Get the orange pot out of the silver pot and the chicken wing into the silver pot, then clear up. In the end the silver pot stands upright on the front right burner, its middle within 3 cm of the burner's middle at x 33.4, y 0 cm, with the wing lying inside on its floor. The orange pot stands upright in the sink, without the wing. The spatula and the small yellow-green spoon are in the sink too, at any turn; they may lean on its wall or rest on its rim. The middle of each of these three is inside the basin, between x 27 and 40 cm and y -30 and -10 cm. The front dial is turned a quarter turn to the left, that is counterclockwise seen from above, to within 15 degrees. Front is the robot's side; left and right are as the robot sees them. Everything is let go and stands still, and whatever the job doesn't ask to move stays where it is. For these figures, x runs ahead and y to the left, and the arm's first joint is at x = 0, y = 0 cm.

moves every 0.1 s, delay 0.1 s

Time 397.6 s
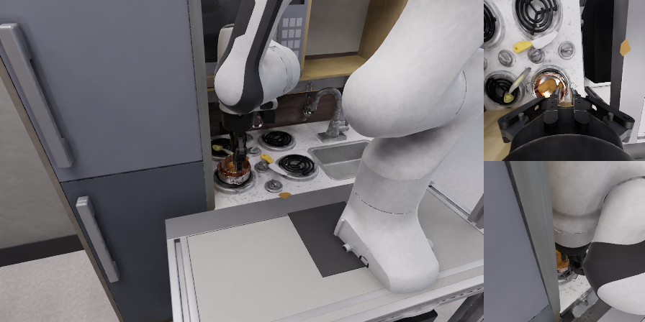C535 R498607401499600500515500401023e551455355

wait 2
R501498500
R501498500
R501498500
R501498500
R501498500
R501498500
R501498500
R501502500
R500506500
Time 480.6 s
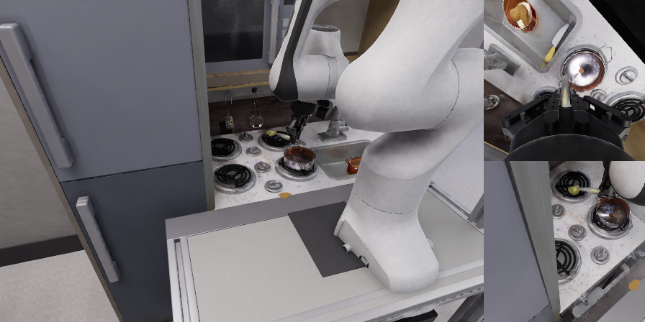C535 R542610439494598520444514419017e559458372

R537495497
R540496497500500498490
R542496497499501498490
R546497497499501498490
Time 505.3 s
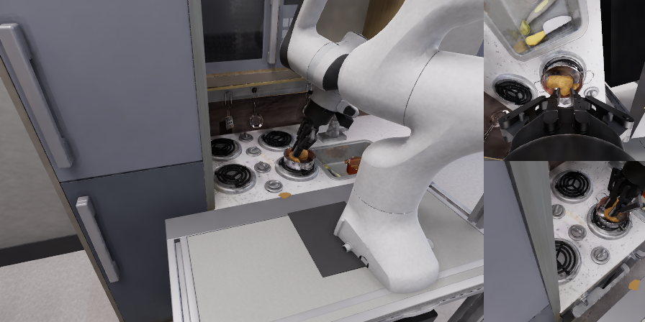C535 R540613425464593501491498400021e565457370

R501509505
R501507506
R500507506
R499506507
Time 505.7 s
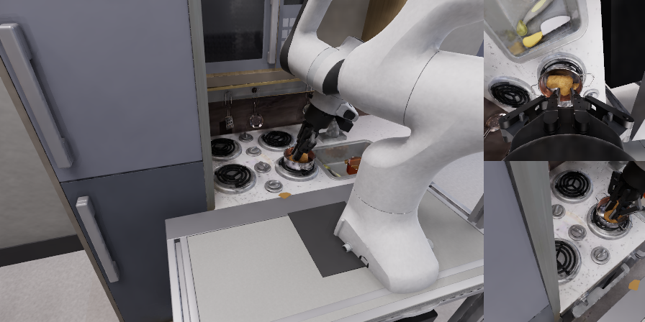C535 R541615424465593501491497400021e570458374

R499504507
R499503507
R500501507501498502514
R501501508501498501510
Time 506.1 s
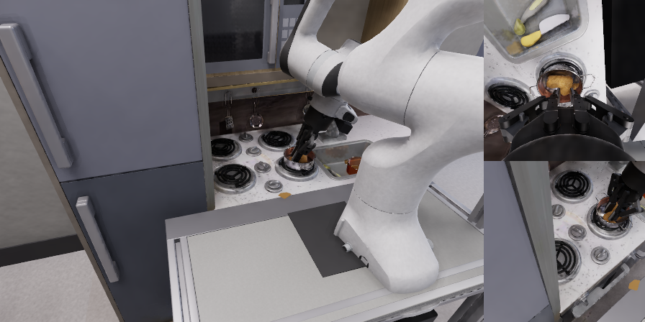C535 R540616424464593500491497400021e572459376

R501500508501498501510
R501500508
R500500506
R499500504
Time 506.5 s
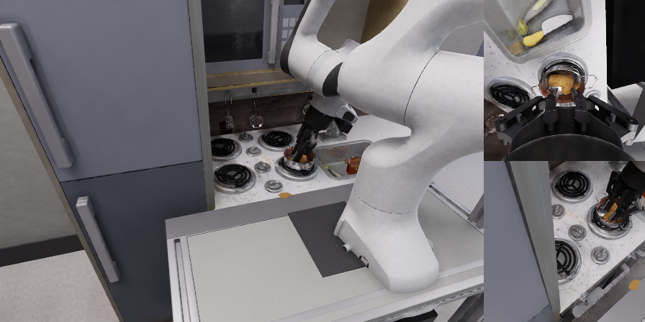C535 R541616426464593501492498400031e573459377

R499501501
hold
hold
hold
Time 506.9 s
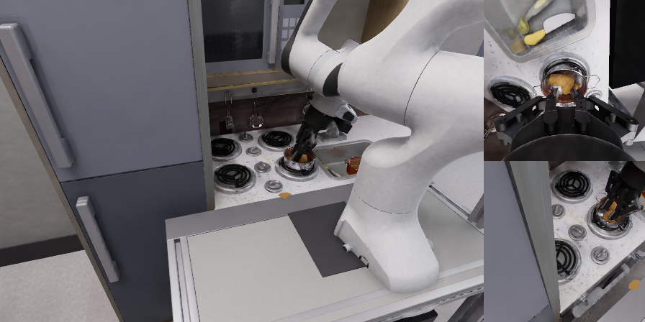C535 R541617426463593501492498400031e574460377

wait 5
R500495500
R500491500
R500480500
R501469499
R505458500500500499507
R510452499501501496507
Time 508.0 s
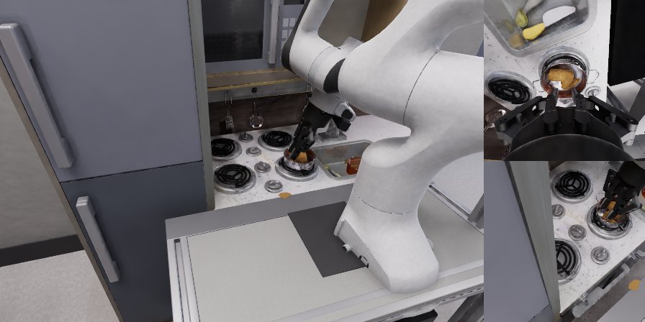C535 R538613426459591499495496400031e569458373

R513455498502502495525
R514460496502503494519
R514467493502504494537
R512472491501505496524
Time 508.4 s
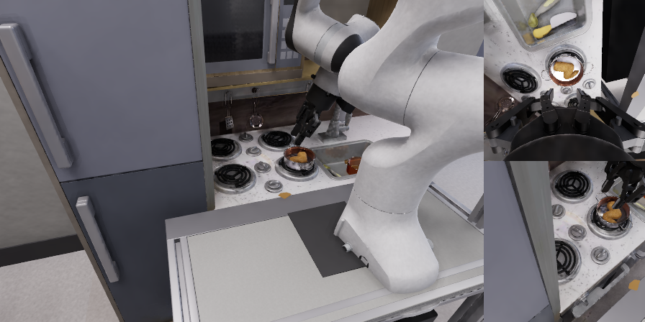C535 R540602428460592498497497400054e551455356

R509477491500505497528
R508482492500505498518
R506488492500504498510
R505493492499504498500
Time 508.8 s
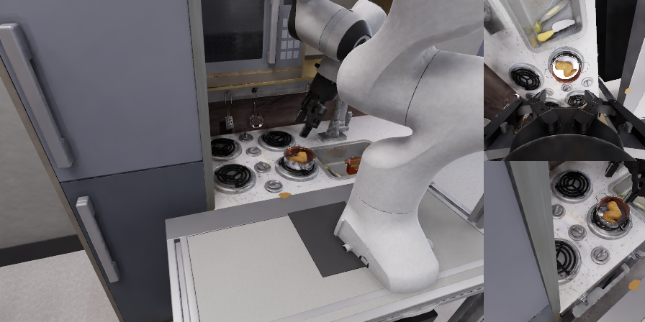C535 R542595428462592500496498400084e542457346

R503496491499503499500
R503497491499503499500
R503498491499503499500
R503498491499503498500
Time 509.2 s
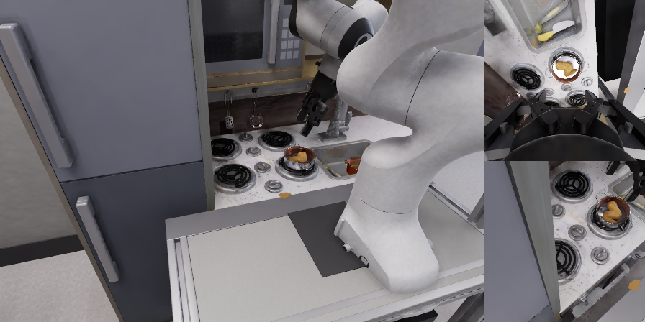C535 R542595428462592500496498400085e541457344

R503498493499503498500
R502497496500502498500
R501497499
R500498501
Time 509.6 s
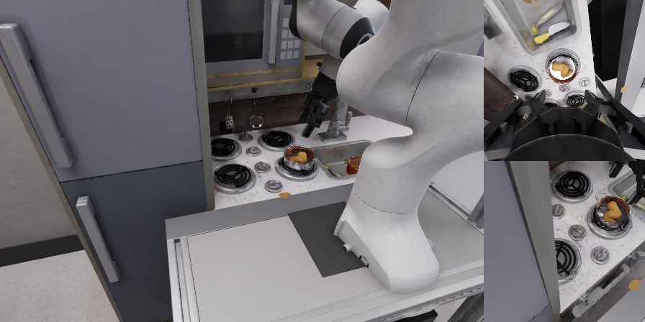C535 R543594425463593499494497400085e539458342

R499499502
R499501502
R498502501
R498502501
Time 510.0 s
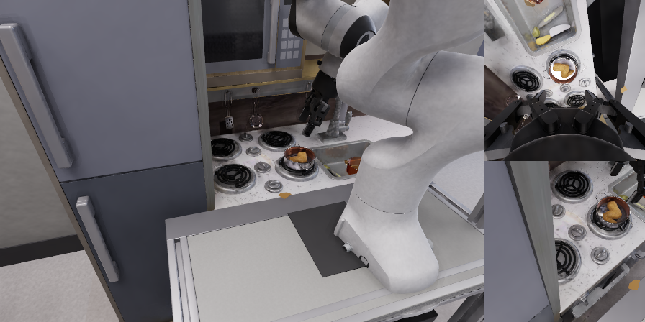C535 R543594426464593500493498400085e537459340

R498502501
R499502501
R499502501
hold
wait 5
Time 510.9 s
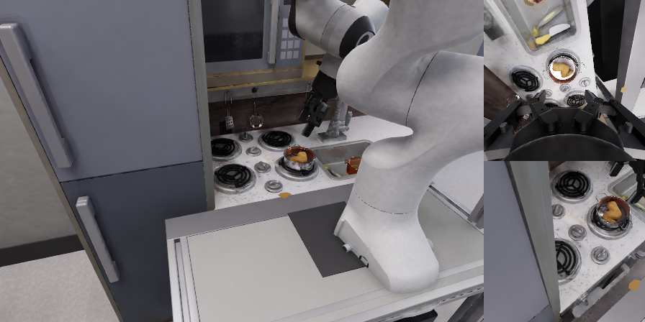C535 R543594425464593500493497400085e537459340

hold
R500500502
R500499503
R500499503
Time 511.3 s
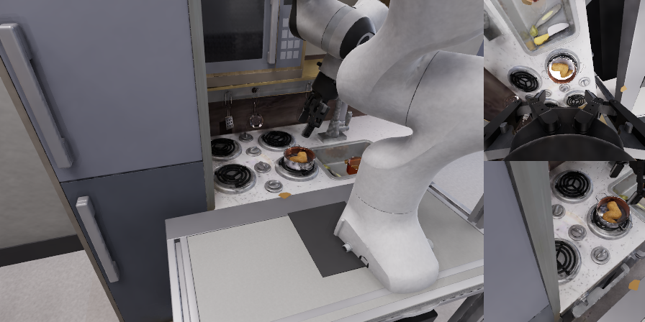C535 R543594425463593500492497400085e538458341

R500499503
hold
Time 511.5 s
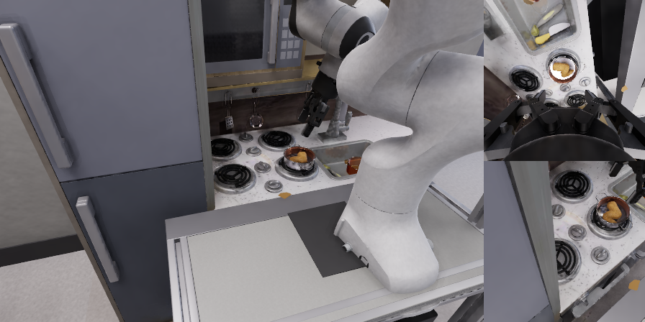C535 R543594426463593500493497400085e538458341

done
